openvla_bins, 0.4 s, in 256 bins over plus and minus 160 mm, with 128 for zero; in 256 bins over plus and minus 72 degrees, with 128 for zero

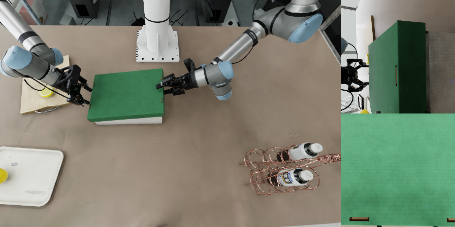R -392 -81 826, 42 37 83, 4 90 -43, 70. L -45 -113 803, -91 22 35, 41 37 83, 60. Camera 799, 5 -43 -90

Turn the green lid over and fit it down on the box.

128 128 128 128 128 128 204 128 133 138 128 127 128 175
